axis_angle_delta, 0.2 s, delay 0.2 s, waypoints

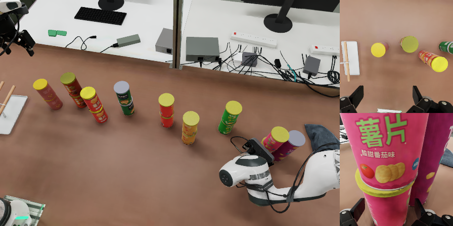R 517 -526 37, 65 -60 -47, -68 -73 0, 88. L 541 525 444, -7 0 -100, 9 -100 0, 88. Camera 34 -155 1083, 49 10 -86, 20 -98 0

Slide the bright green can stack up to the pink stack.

right position: -3.1 5.5 2.0; rotation: -0.75 -0.45 0.49 0.3; gripper: 8.9
